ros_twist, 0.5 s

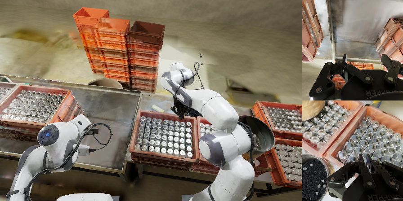R 473 -200 304, -57 -18 -80, -40 91 8, 14. L 348 359 362, 49 0 -87, 1 100 1, 88. Camera -42 33 1126, 62 -3 -78, -2 -100 3

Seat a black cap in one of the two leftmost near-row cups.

right_twist: {linear: {x: -0.076, y: 0.127, z: -0.001}, angular: {x: -0.13, y: 0.14, z: -0.66}}
right_gripper: {position: 0.000}
left_twist: {linear: {x: 0.000, y: 0.000, z: 0.000}, angular: {x: 0.00, y: 0.00, z: 0.00}}
left_gripper: {position: 0.088}
